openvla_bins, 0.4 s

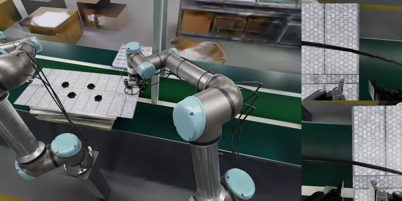R -83 -47 1083, 0 65 76, -99 -12 10, 50. L -790 -127 1154, 0 65 76, -99 -11 10, 47. Camera 978, 0 -65 -76

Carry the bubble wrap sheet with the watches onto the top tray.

125 113 83 128 128 128 255 125 113 83 128 128 128 254
